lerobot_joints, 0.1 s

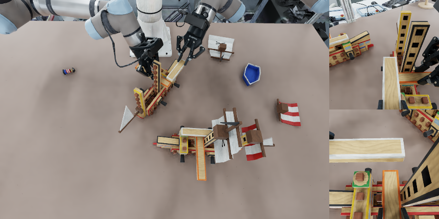R joints 17 -57 101 -65 89 26, 354 14 119, 28 39 -88, 81 -59 0, 31. L joints -8 -98 -122 -127 -63 -42, 327 141 184, 56 -40 -72, -58 -81 0, 31. Camera 803 7 704, -42 7 -91, 6 100 5
{"right_j1.pos": 17.0, "right_j2.pos": -57.0, "right_j3.pos": 101.1, "right_j4.pos": -64.7, "right_j5.pos": 88.6, "right_j6.pos": 26.1, "right_grip.pos": 35, "left_j1.pos": -8.2, "left_j2.pos": -97.7, "left_j3.pos": -121.7, "left_j4.pos": -127.2, "left_j5.pos": -62.7, "left_j6.pos": -42.4, "left_grip.pos": 35}

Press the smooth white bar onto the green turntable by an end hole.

{"right_j1.pos": 17.3, "right_j2.pos": -56.4, "right_j3.pos": 101.0, "right_j4.pos": -65.9, "right_j5.pos": 89.5, "right_j6.pos": 26.1, "right_grip.pos": 0, "left_j1.pos": -7.0, "left_j2.pos": -101.3, "left_j3.pos": -117.2, "left_j4.pos": -127.4, "left_j5.pos": -61.3, "left_j6.pos": -43.0, "left_grip.pos": 0}
